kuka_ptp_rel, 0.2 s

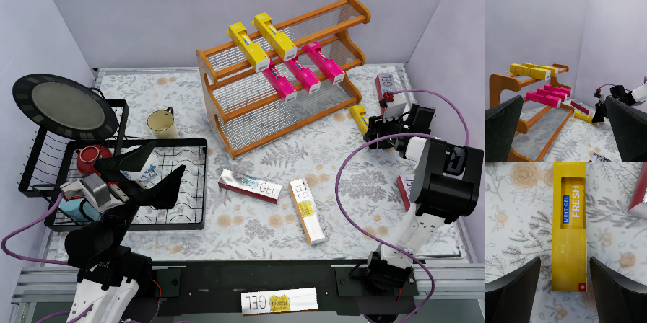R joints -18 104 53 10 -29 -21, 437 -374 37, 78 25 -58, 29 -96 -3, 56. L joints -17 9 18 28 18 -23, 168 187 362, 64 -51 58, -69 -71 13, 91. Camera -183 23 941, 50 1 -86, -1 -100 -2

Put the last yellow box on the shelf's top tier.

R: PTP_REL {A1 0.02, A2 0.54, A3 -0.47, A4 0.96, A5 0.25, A6 -0.31}
R: GRIP(55.8)
